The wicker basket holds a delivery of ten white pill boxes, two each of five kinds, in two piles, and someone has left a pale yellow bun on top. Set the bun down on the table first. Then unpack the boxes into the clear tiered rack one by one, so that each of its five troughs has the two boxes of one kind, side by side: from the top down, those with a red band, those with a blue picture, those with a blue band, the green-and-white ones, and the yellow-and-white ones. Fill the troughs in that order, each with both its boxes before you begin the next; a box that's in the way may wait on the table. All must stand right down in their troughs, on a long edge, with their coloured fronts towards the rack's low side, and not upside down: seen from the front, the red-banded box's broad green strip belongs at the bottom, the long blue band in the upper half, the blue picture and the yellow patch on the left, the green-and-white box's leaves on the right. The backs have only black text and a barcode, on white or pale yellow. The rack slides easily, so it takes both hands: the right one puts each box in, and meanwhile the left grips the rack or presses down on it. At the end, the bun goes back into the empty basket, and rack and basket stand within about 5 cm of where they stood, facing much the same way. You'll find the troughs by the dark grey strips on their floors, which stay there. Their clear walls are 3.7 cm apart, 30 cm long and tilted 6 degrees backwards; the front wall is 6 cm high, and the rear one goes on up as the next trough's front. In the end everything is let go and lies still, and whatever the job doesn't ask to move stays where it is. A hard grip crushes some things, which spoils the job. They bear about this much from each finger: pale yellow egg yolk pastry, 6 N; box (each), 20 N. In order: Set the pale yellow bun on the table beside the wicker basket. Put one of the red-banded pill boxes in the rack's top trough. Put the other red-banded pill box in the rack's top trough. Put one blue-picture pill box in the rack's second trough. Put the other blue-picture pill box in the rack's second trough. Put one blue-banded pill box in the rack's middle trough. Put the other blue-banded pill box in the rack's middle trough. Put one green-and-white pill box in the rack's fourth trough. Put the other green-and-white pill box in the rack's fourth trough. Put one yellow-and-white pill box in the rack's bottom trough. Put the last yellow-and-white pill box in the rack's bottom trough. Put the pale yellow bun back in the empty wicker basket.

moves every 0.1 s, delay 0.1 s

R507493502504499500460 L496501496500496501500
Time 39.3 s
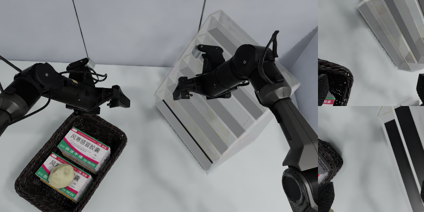C560 R530668348460590518590536524093 L480672339559578519580442489100

R513486504507497501460 L492503492499492503500
R521475506513495501460 L487504487499487505500
R527465508518494502473 L485502484499484506500
R526463508519495502485 L487501485500485505500
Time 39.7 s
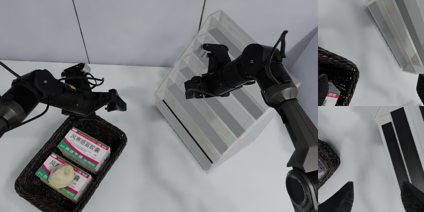C560 R537663350458587525589533531042 L475674335552582524584446501100

R527462507520495501495 L486501484500484505500
R527462506521495500500 L485501483500483506500
R524466505519495499500 L486501485500485505500
R526464503520495498500 L485501485500484506500
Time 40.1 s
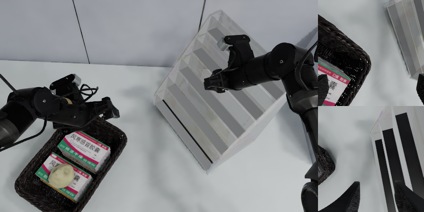C560 R544654352457582537587528540040 L471675330542586530586452516100

R527463502520495497500 L484502484501483506500
R524466501519496497500 L486501485501485505500
R525465499520496496500 L485501484501484505500
R526463498521496495500 L484501483500483506500
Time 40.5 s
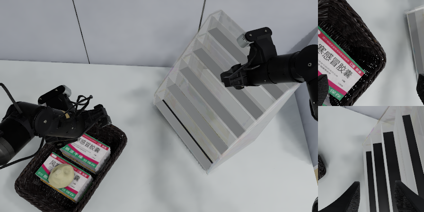C560 R554644352457575551586515549040 L465677323529589536585459533100

R523467498518497495500 L487501486500485505500
R523465496519497493500 L484502484500483506500
R525464494520498492500 L482503480499482506500
R521469495517498493500 L485503482499485505500
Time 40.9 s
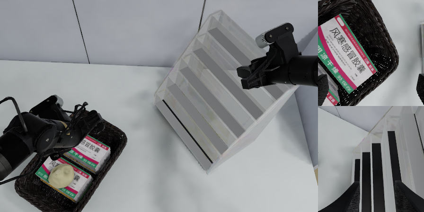C560 R562634351461568562584500554040 L460678318516590540580465549100

R518472495516499494500 L482503481499483506500
R515475495514499495500 L480504478499482508500
R510481497511499496500 L476505475498478509500
R505486499507499498500 L475505475498478509500
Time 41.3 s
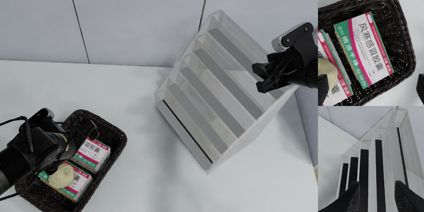C560 R566629350463563568583490554040 L454680311500592539571472565100

R502490500505500499500 L481503482499483506500
R501492500504500500500 L484502484500486505500
R501492500504500500500 L486502486500488505500
R501492500503501500500 L487502486500489505500
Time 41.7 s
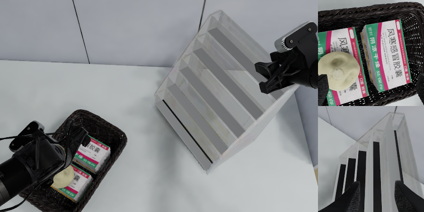C560 R566629350463562569583489555040 L450681307491592538562475574100

R501493500 L488502488499490505500
R500495500 L490501490500492504500
R500496500 L491500491500493504500
R500498500 L491501491500493504500
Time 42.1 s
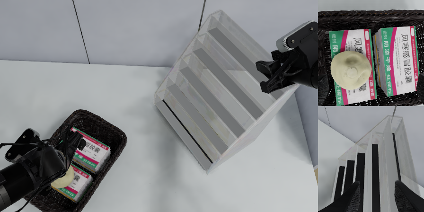C560 R566627350463561570583488554040 L448682304484592536555478580100

L490501492499493503500
L490501492499494503500
L493500494500496503500
L495500496500498502500
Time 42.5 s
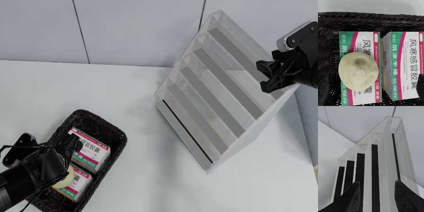C560 R566627350463561571583488554040 L446682302479592534550480584100

L496499497
L497499498
L497499498
L497499498
L497499499
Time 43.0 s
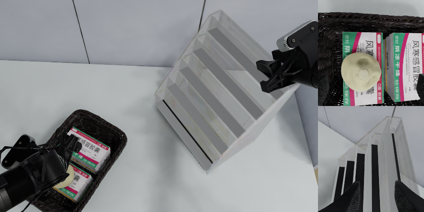C560 R567627350463560571584488554040 L445682301478591534550480584100

L498499499
hold
hold
hold
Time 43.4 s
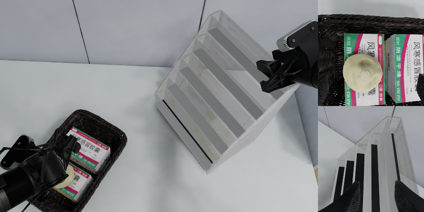C560 R567627350463561571584488554040 L445682301478591535550480584100

hold
L500504500497500499495
L500509499494500498495
L501519498488500496495
L503527497484500494495
L504531497483501493495
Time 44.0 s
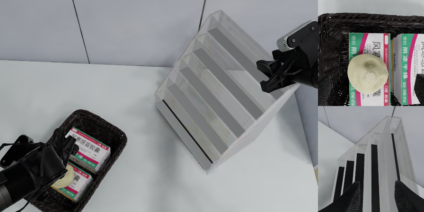C560 R567627350463561571584488554040 L443686300479595525549488586093

L504532498484501492495
L502530500489501494495
L501528502493501496495
L501522503497500497495
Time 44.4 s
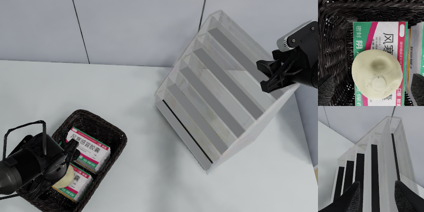C560 R567627350463561571584488554040 L443695299484598511550498587086

L501516503
L502510503
L502506502
L502504502500500499495
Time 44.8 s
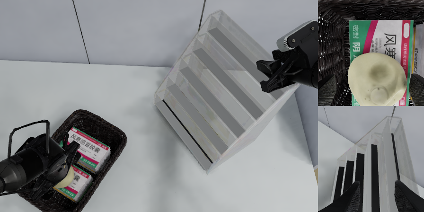C560 R567627350463561571584488554040 L443698299485598511550498587083

L502503502500500499495
L502503501500499499495
L501503502500499499495
L501503501500500499495
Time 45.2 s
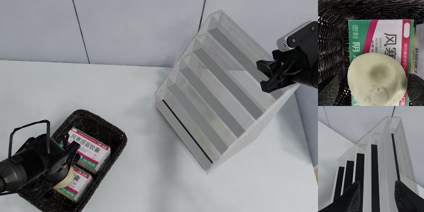C560 R567627350463561571584488554040 L444699300486598511550498587075

L501502501499500499495
L500501500499499500495
L500500500500500500495
L500499500500500500495
